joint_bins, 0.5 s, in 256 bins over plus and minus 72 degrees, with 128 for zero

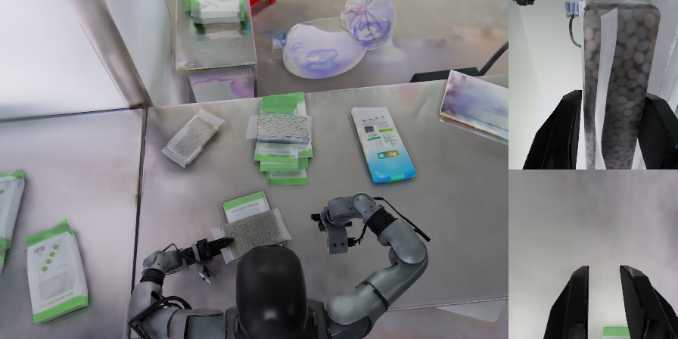R joints -82 -73 67 2 -21 -58 66, 255 -171 85, 5 3 -100, -1 100 3, 19. L joints -28 63 -32 20 72 -59 46, 233 106 58, 29 -95 -12, -4 12 -99, 31. Camera -17 29 1001, 46 0 -89, -5 -100 -2

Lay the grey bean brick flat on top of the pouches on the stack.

128 128 128 128 128 128 128 62 129 131 128 124 121 128 115 225
